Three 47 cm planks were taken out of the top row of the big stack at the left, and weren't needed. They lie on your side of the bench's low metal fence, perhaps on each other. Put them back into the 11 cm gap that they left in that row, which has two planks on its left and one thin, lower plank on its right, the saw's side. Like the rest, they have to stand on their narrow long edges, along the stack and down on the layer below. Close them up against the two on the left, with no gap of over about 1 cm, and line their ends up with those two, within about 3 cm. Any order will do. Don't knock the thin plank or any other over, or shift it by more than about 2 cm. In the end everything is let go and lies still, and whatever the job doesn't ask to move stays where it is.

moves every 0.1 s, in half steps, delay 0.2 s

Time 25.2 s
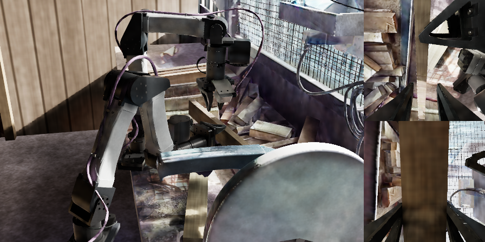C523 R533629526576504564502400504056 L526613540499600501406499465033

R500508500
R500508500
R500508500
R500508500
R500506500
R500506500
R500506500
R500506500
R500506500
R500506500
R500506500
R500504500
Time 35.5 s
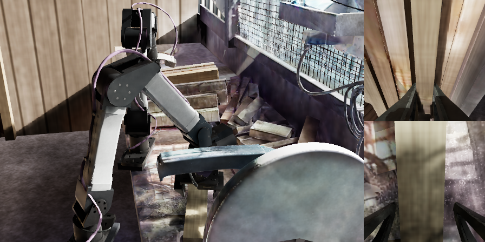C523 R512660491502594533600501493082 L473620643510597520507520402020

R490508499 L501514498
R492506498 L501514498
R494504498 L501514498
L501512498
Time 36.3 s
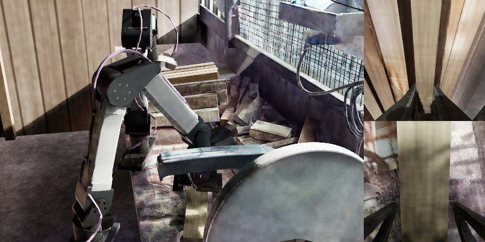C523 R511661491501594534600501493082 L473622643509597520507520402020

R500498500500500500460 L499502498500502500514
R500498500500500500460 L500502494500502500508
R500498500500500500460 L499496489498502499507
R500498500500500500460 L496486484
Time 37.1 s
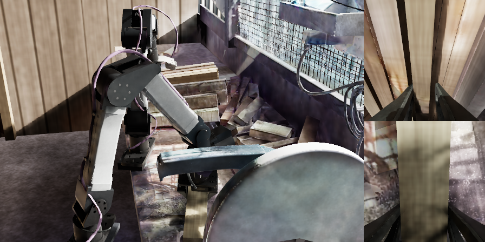C523 R511662491501594534600501493057 L473622643510597521507520402028

R502436517500498485490 L548408391490528508500
R517410538503496466490 L577420368487542511500
R534394573511494437490 L589446346484550514500
R549386600519492414490 L583462338483550518500
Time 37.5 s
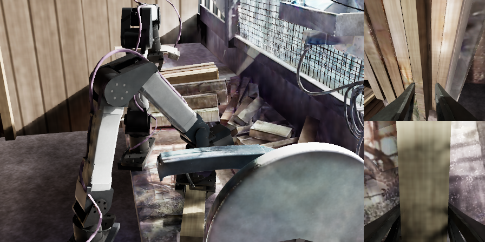C523 R510660490500595532600502493057 L477611639511597523501523403028

R554394608524490405490 L568478334484546521500
R560396607525490401490 L557494329484544522500
R571392606528492398490 L547506328485542523500
R578380610533492393490 L540510330488538522500
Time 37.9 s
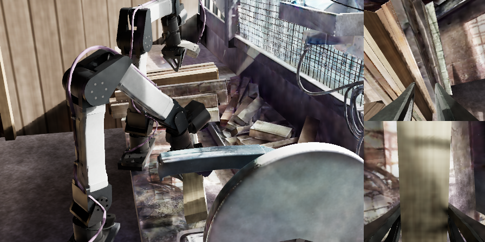C523 R508650500523591534597475503057 L497602618515597518470522407028

R584366610539490388490 L535514333490536520500
R589354609541488387490 L531516339490534520500
R591352599543488385490 L530520344492532521500
R590352589543486385490 L529524348494532521500
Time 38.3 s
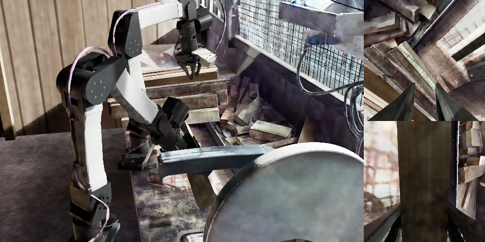C523 R511646512552574543577437514057 L513602588515598510439517423028

R586352571545486388490 L525528355496534522500
R585346560546484390490 L523532361498536522500
R583348547549486397490 L517540384500534525500
R582352535546488405490 L512542402501532525500
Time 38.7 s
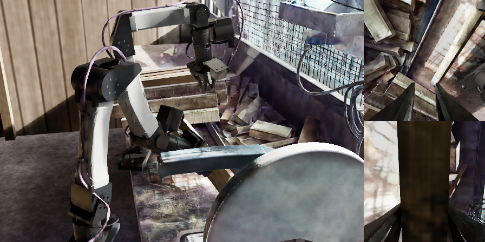C523 R518644520567552553550416519057 L522604563514599503420513441028

R573370522542492420490 L500536432502524521500
R560386514538496436490 L493530450503520519500
R541380517538498450490 L486518475504510516500
R531372523541500457490 L481510493505504514500
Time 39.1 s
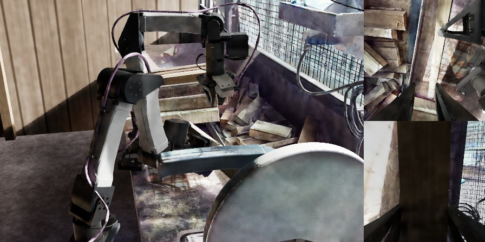C523 R527643524573530561523405520057 L528610544506600499408505461028

R525370523541500463490 L480506505505498512500
R525376521540502465490 L479504509505498512500
R524384519537504469490 L479504509505496512500
R525388515535504470490 L477504508505498512500
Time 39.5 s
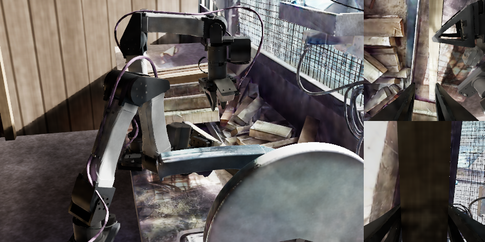C523 R529643524573524564514403519057 L529612540504600499406504467028

R522396512535504472490 L479504509503498511500
R515412506529504477490 L481502507504498509500
R510430501524504482490 L488502507504498507500
R506444500519504484490 L493502504
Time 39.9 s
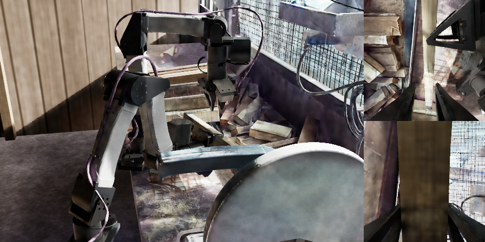C523 R531636526574515566508401513057 L527612540501600500406501466028

R504454499516502488490 L497500503
R504462499513502491490
R502472499510500494490
R502482501507500496490
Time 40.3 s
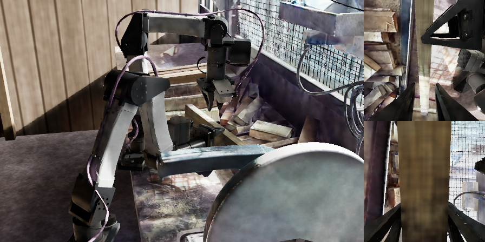C523 R532632526575508565504400508057 L526613540498600501406499465028

R500490500
R499494502
R498500501
hold
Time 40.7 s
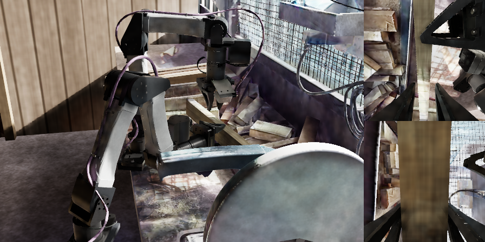C523 R533628526576502565500400503057 L526613541498600502406499465028

R498504499
R498504501
R498504501
R498504499
R498504499
R498504499
R498504499
R498504499 L506510500499502496522
L511524499498502493522
R498504499 L513542499498502493512
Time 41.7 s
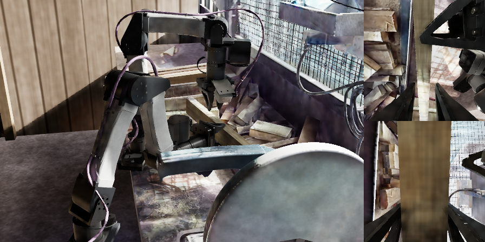C523 R533628526576502565501400502057 L526613541498600502406499465033

R498504499 L511556499498502493500
L504552501497502495500
L498546501499502498500
L499528502
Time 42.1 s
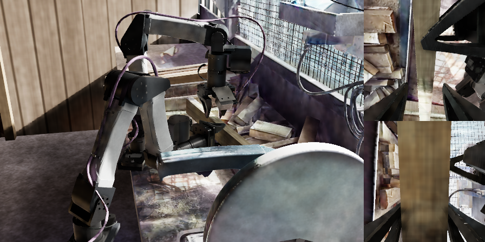C523 R533628526576502565501400502057 L527618540499600501406499465049

L500514500
L502504501497502495500
hold
L496502501
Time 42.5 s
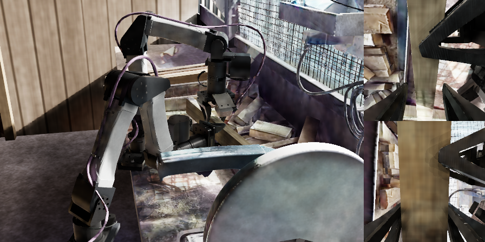C523 R533628526576502565501400502057 L527624540499600501406500465049

L494504500
L494502500
hold
hold
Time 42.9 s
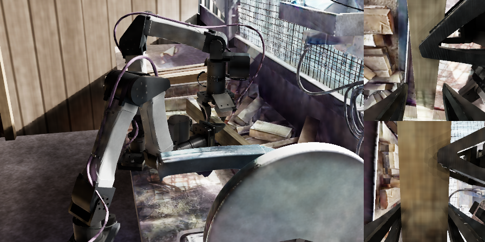C523 R533628526576502565501400502057 L527624540500600501406501466049

hold
hold
hold
hold
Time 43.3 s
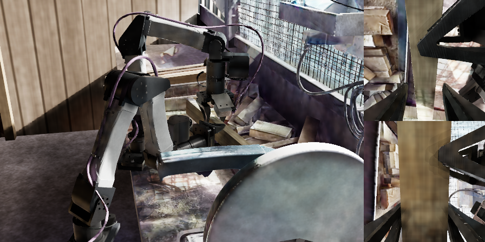C523 R532628526576502565501400503057 L527624540500600501406501467050

hold
L500500500500500500460
L500500500500500500460
L500500500500500500469
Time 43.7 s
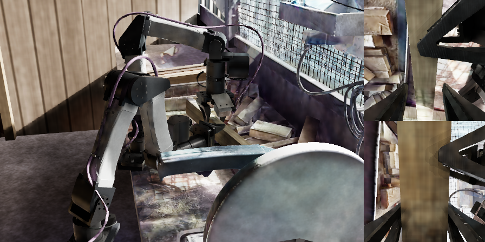C523 R532628526576502565501400503057 L526624540500600500406500467040

L500500500500500500475
L500500500500500500475
L500500500502500501475
hold
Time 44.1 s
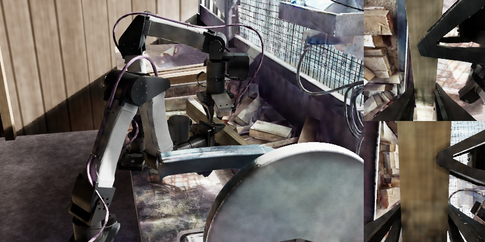C523 R532628526576502565501400503057 L526624540500600500406500467026

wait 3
R500500500500500500526
R502500501500500500526
R502500501498500501523
R499518502493500504500
R501524502492500506500
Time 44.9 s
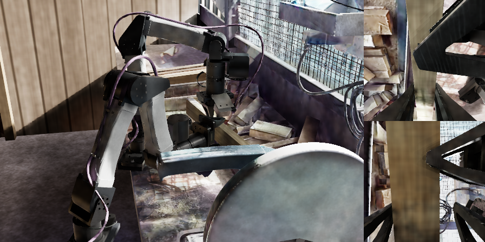C523 R532626526576499565499400500081 L526624540500600500406500467026

R502522501492500506500
R502522501492500506500
R488518491493500504500
R477510479496502501500
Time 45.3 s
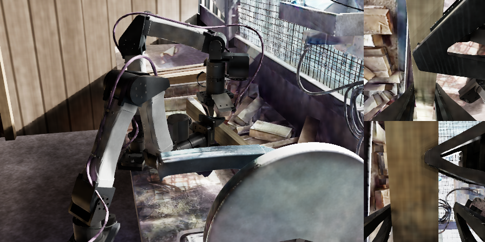C523 R532626526576499565499400500082 L526624541500600501406500467025

R456502455
R443498435501502498500
R439496426501500498500 L497486512498498499490
R446492425501498498500 L491472525501494498490
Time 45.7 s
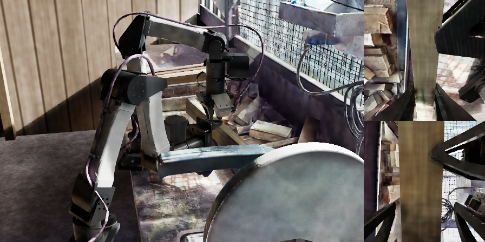C523 R529628522576503565502400503082 L526624541500600501406500467025

R460490433 L482444551501488496490
R470486442 L476418572502482492490
R485490463 L467400601504474485490
R491496479501500496500 L452396617505470483490
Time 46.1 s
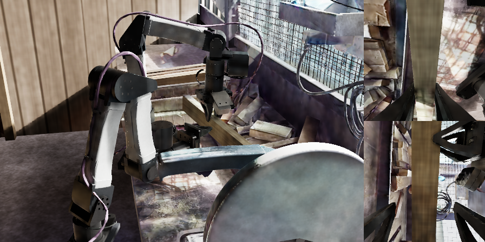C523 R521627511576504565502400504082 L525622545498600502408499461025

R494502490 L437410632507466483490
R494506492 L432424637508464486490
R494508492 L429442638508462486490
R494510492 L431450641510460484490
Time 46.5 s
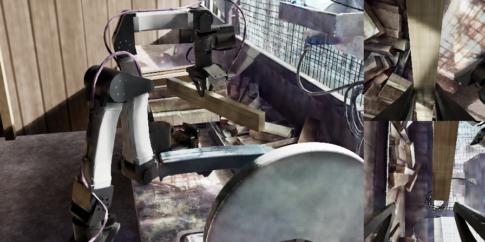C523 R520625508576502565501400502082 L519607566506600504420507440025

R494510492 L428460642511458482490
R495508495 L430466643512458480490
L429474640512456480490
L432482643512454480490
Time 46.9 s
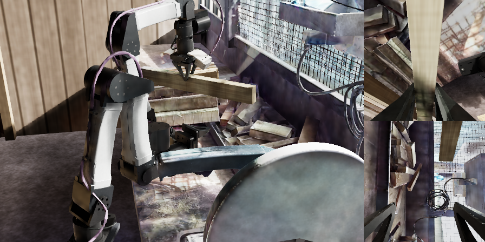C523 R519626507576503565502400503082 L504601590508599510444513418025

R500492500 L429490640512452480490
R500488500 L426492637513448481490
R500486500505500495500 L427498615513452483490
R500486500505500495500 L431504595512458485490
